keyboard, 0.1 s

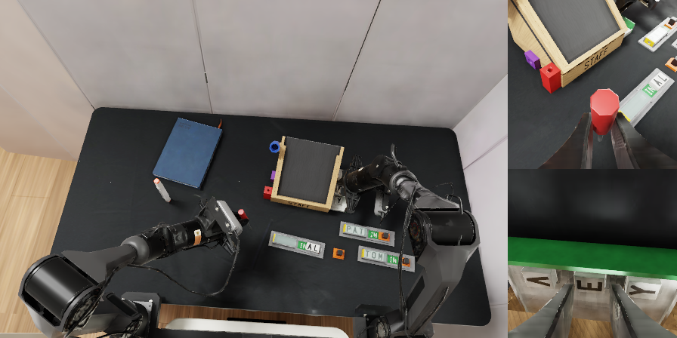R 263 981 385, -27 95 17, -21 11 -97, 26. L -25 870 257, 75 54 38, 54 -16 -83, 14. Camera 1012, 1 91 41, 100 -1 0

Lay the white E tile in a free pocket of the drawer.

R> r2 x1 L> x14
